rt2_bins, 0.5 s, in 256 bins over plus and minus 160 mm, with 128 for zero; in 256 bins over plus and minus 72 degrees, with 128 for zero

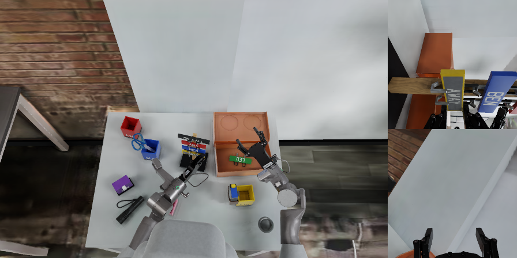R 478 -213 240, 78 58 25, 39 -75 53, 70. L 446 -51 100, 79 -61 -7, 7 -2 100, 24. Camera 15 -21 1214, 45 1 -89, 2 -100 0

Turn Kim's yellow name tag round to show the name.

0 111 148 129 116 112 142 118 122 129 132 128 128 128 255
